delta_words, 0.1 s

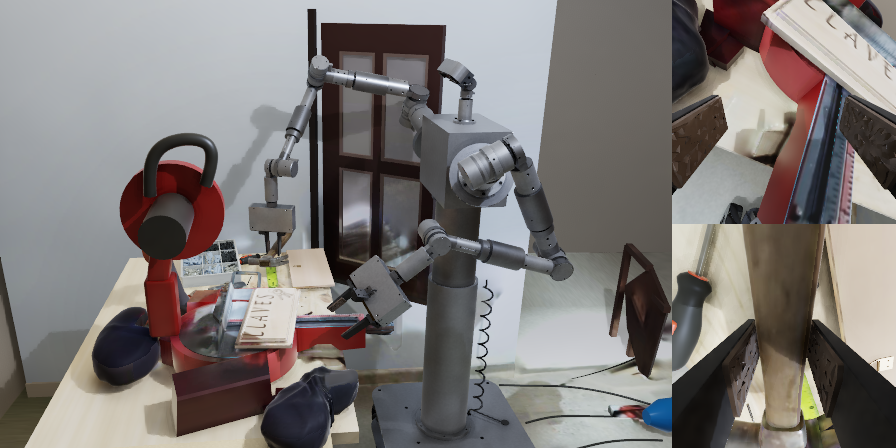R -212 796 1912, 0 100 1, 98 0 -18, 30. L 11 715 1285, -77 63 -7, -40 -39 83, 78. Camera 847, 0 34 94, 100 0 0

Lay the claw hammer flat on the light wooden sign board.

R left 1 up 4 tipaway 0 close 30 L right 1 near 2
